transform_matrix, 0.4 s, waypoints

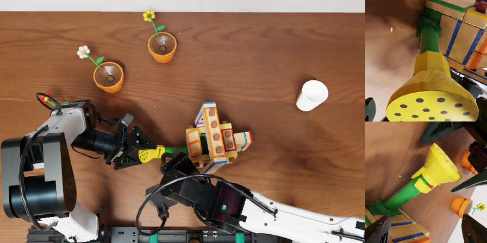R 184 58 142, 56 43 -71, 52 49 70, 61. L 224 134 95, -12 -86 -50, 27 -52 81, 85. Camera 24 31 901, 34 0 -94, 0 -100 0
right matrix: -0.648 0.516 0.559 0.184 0.760 0.486 0.432 0.058 -0.049 0.705 -0.708 0.142; gripper: 0.061
left matrix: 0.955 0.270 -0.120 0.224 0.038 -0.515 -0.856 0.134 -0.293 0.813 -0.503 0.095; gripper: 0.085

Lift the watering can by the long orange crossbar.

right matrix: -0.647 0.519 0.559 0.186 0.761 0.484 0.431 0.062 -0.047 0.705 -0.708 0.178; gripper: 0.062
left matrix: 0.961 0.252 -0.114 0.228 0.039 -0.531 -0.846 0.146 -0.274 0.809 -0.520 0.099; gripper: 0.086
